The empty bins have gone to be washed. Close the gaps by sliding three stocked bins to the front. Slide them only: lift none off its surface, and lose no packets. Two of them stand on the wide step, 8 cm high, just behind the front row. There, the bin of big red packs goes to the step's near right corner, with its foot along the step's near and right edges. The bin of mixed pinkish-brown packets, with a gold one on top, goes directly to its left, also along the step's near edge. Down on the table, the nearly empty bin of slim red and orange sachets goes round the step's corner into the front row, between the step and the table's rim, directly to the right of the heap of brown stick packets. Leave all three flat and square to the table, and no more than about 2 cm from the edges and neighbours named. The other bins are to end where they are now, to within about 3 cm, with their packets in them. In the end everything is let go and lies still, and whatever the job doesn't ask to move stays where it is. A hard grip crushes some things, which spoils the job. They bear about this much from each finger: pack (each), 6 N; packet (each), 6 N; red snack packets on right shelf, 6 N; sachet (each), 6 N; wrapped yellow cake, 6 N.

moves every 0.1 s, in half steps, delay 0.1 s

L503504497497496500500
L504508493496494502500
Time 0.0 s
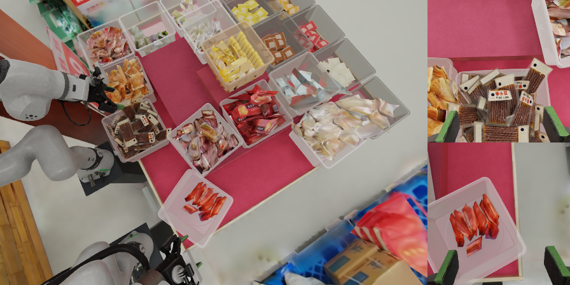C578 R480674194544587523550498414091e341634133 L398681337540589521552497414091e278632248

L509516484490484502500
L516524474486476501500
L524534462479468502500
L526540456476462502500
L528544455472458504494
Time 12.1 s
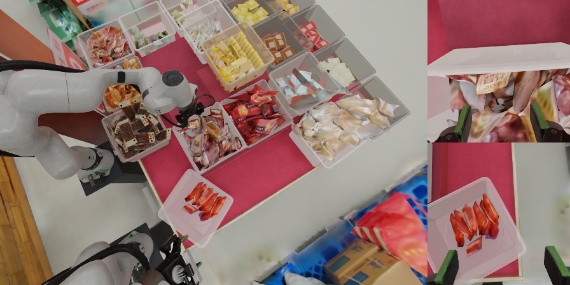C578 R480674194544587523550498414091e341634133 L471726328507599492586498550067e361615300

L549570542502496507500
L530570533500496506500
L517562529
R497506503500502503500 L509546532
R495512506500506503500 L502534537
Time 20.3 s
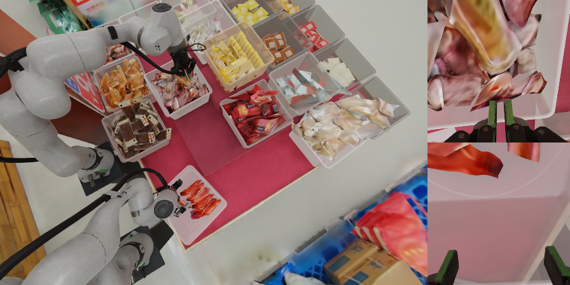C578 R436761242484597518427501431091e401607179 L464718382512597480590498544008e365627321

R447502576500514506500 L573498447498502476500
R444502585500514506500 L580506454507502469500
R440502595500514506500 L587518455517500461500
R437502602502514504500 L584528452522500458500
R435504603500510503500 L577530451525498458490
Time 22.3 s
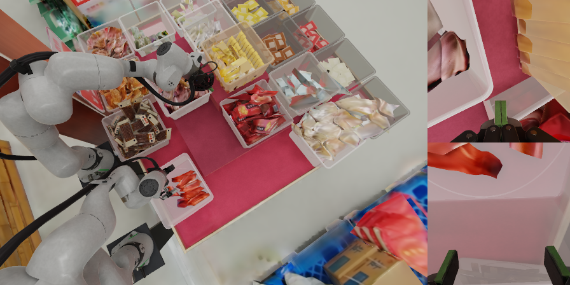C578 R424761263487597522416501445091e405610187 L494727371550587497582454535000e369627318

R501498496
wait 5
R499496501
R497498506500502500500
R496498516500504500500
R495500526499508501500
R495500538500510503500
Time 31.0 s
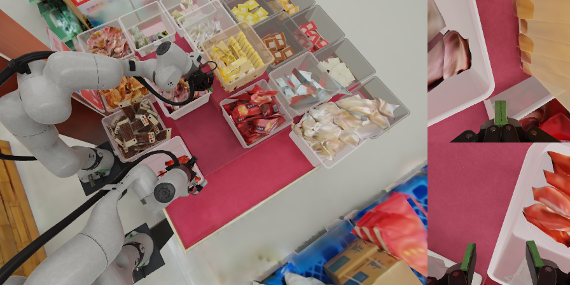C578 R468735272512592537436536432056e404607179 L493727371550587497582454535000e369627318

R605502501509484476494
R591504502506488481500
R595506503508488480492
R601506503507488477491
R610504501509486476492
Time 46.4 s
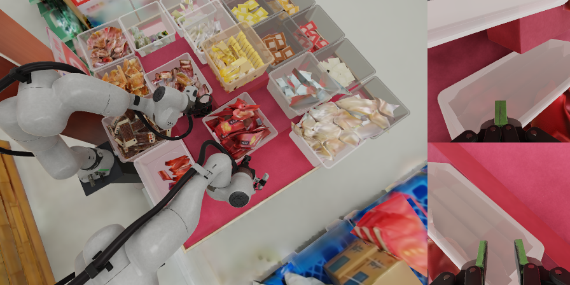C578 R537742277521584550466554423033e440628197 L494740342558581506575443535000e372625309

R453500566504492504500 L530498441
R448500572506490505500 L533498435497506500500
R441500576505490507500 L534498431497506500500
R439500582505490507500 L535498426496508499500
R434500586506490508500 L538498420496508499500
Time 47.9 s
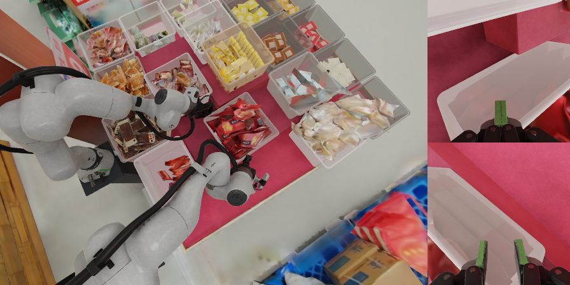C578 R538742277524584548465554423033e440628198 L495740342558581509574443536000e375625306

R422500591506484511500 L539496413493510499500
R422500591506484511500 L539496413493510499500
R422500591506484511500 L539496413493510499500
R420498590506484511500 L536496413493512499500
R419498589506484511500 L534496412493512499500
R415498587506484511500 L530496411493512499500
R409498585506484511500 L526496410493512499500
R402498581506486511500 L520496407492514500500
R397498577505486513500 L513496406493514502500
R390498573505486513500 L507496403493514502500
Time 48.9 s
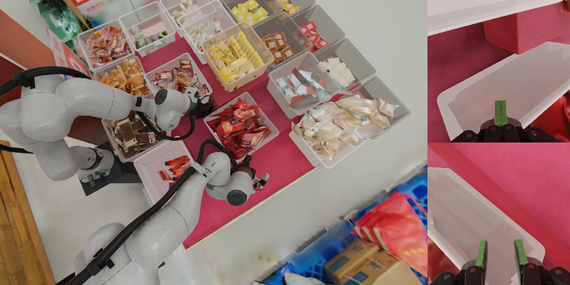C578 R538742277525584548465554423033e440628198 L495740342558581509574443536000e375625306

R384496570505484513500 L501496401492516503500
R377496566505484515500 L494494400492516503500
R373496565505484515500 L488494397493516505500
R370496562505484515500 L486494397493518505500
R368494561505484515500 L483494397493518505500
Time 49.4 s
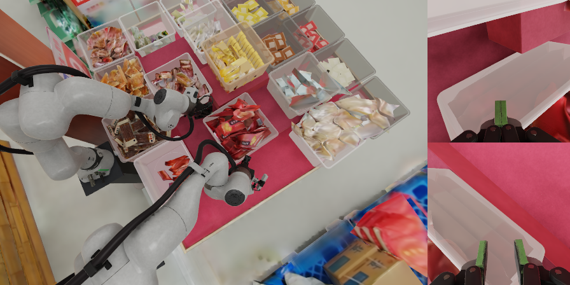C578 R537743277525584547464553423033e439627198 L494741341558581508574443537000e374625307

R374494566505484515500 L489494400493518505500
R374494566506484517500 L487492401492516506500
R375494565506484517500 L487492401492516506500
R374492564506484517500 L483490400492516506500
R370492562506484517500 L481490399492518506500
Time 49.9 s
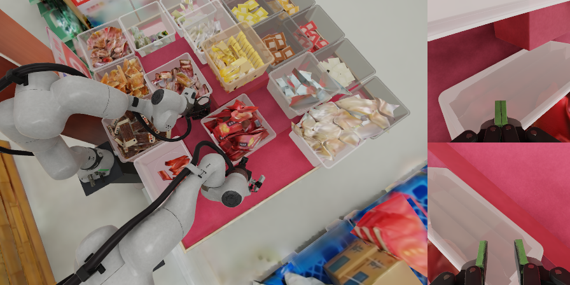C578 R533743275524585546464552423033e437625197 L491741340557582507575444536000e372623307

R368492561506484517500 L480490400492518506500
R368492561506486517500 L479490402492516506500
R368490561506486517500 L479488402492516506500
R370490560508486515500 L479488402492516506500
R370490560508486515500 L479488402492516506500
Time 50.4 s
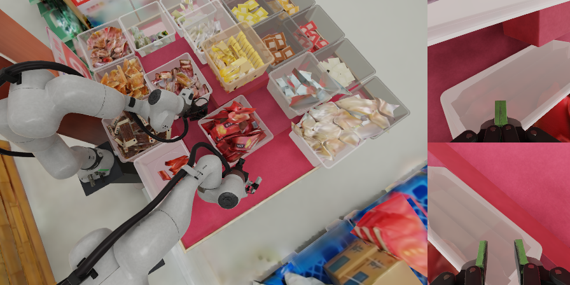C578 R529743273523586546463551422033e435623195 L487741338556583506576446534000e369622307

R368490558508486515500 L476488402490516508500
R365490558506484517500 L474488401489516506500
R364488557506482517500 L473488399489516506500
R364488557506482517500 L471486398490516508500
R362488556506484517500 L471486398490516508500
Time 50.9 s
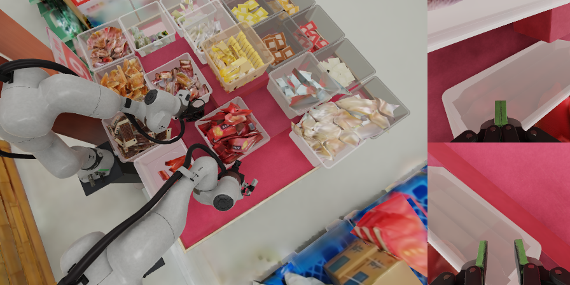C578 R524743270522587545462550422033e433621194 L483741336555583504578447534000e366620307

R362488556506484517500 L471486398490516508500
R372488559508484515500 L479486402492516506500
R371488561508484515500 L480486403492516506500
R371488561508484515500 L479486402492516506500
R368486558508484515500 L477486401489516506500
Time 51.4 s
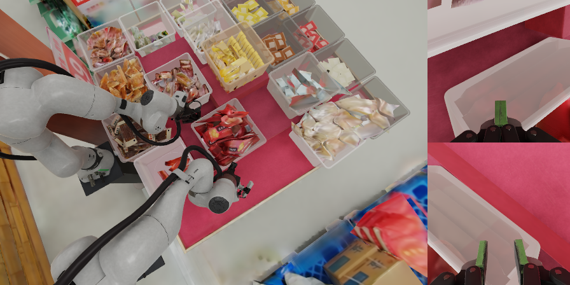C578 R519743268521587544461549422033e430619192 L478741334553585502579449533000e363618306

R367486557506484517500 L476484399489516506500
R365486556505482515500 L473484399489516506500
R364486554506482517500 L471484398490516508500
R362486553506484517500 L471484398490516508500
R362486553506484517500 L471484395492516506500
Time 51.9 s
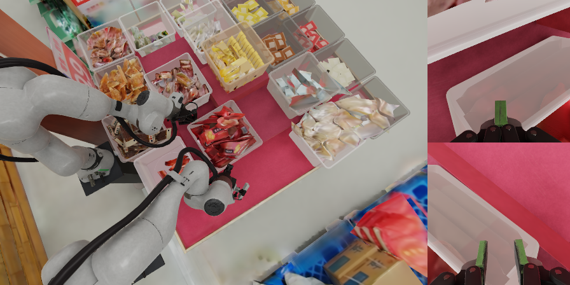C578 R514743265520588543460548422033e427617190 L472741331552586500581451533000e360616304

R371486558506484517500 L480484400490514505500
R369486557506484517500 L480484400490514505500
R369484557506484517500 L480484400490514505500
R365484556506484517500 L476484399490516505500
R371484558506484517500 L483484403490516505500
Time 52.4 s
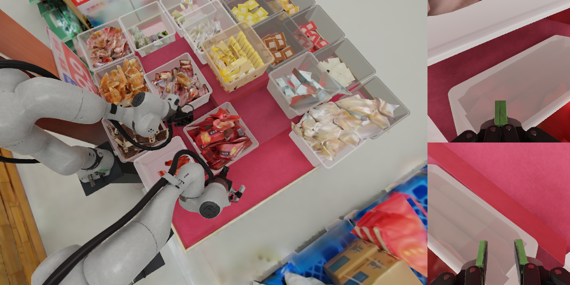C578 R508743263518589542460546421033e424615188 L467741328550587499582453533000e357614301

R371484558506484517500 L484484402490516505500
R375484559508484518500 L487484404490514505500
R375484559508484518500 L489484403490514505500
R382484563509484517500 L493484407490514505500
R382484563509484517500 L495484408492514503500
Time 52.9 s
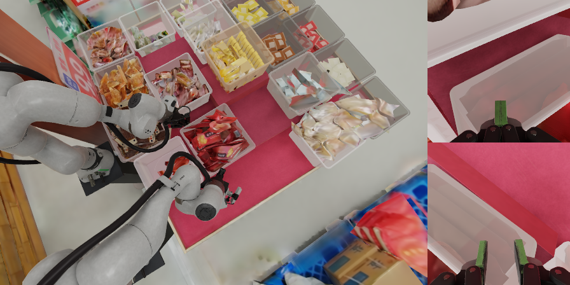C578 R504743260517589542459545420033e422613187 L463741326548587498583455532000e355612298

R382484563509484517500 L495484408490514502500
R381484562508482515500 L495484408490514502500
R382484563508482515500 L496484410490514502500
R384484565508482515500 L499484409489514503500
R390484567508482515500 L503484414490514502500
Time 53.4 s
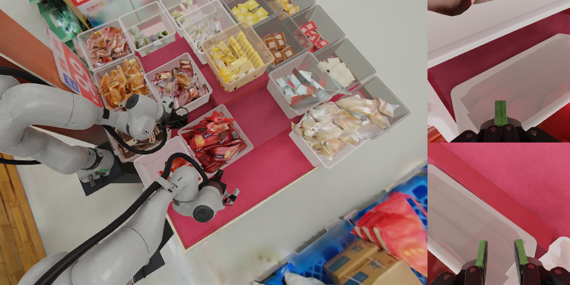C578 R502743259516590541459544420033e420613186 L460741324548588498584456532000e353611296

R393484570508482515500 L508484415490514502500
R395484570508482515500 L511484417490512502500
R397484571508484515500 L513484417489512500500
R397484571508484515500 L513484417489512500500
R397484571508484515500 L513484417489512500500
R397484571508484515500 L513484417489512500500
R398484572508484515500 L513484417489512500500
R396484573508484515500 L513484420490512502500
R394484574508484515500 L513484420490512502500
R390484576508482515500 L512484424490512502500
R386484577508482515500 L511484429490512502500
R380484580508482515500 L508484435490512502500
R382484579508484515500 L510484433492512500500
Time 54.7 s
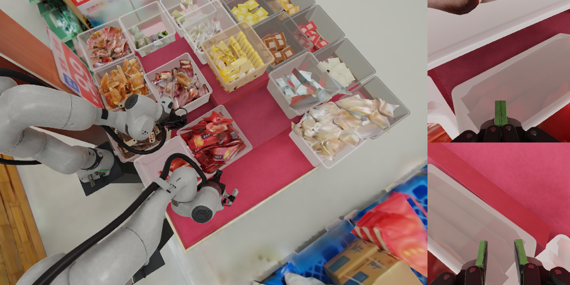C578 R500743258516590541459544420033e419612185 L459741324547588497584456532000e353611295

R379484582509484514500 L510484436492512500500
R382484582509484514500 L511484434492514500500
R382484582509484514500 L511484434490514499500
R383484583509484514500 L510484436490512499500
R386484583509484514500 L513484433489512500500
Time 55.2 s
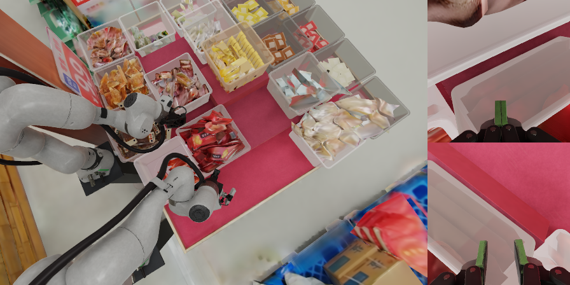C578 R497743259515590541459544420033e418612185 L457741326547588497584456531000e352611295

R390484581509484514500 L514484431489512500500
R395482580508486512500 L517484428489512500500
R397482580508486512500 L517482426490514499500
R399482578508486512500 L518482424490514499500
R400482577508484512500 L518482424490514499500
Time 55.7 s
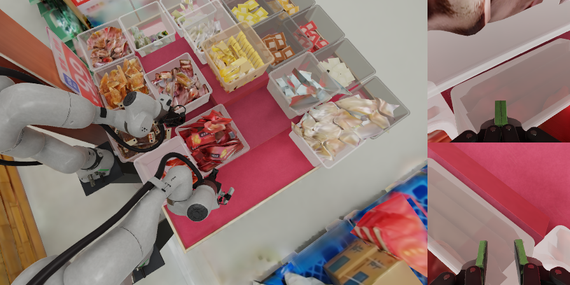C578 R495743260515590541459544420033e418612185 L457741327547588498584456532000e352610295

R403482576508484512500 L519482423489512500500
R403482576508484512500 L519484423489512500500
R403482576508484512500 L519482423489512500500
R403482576508484512500 L519482423489512500500
R410484572508484512500 L518484427489512500500
R415484566508484512500 L517484431489512500500
R436484552508484512500 L515484446490512499500
R455484537508486512500 L511484458490512499500
R477484517508486512500 L507482474490512499500
R500482497508486512500 L502480491491510498500
R504482496508486510500 L503478494491510498500
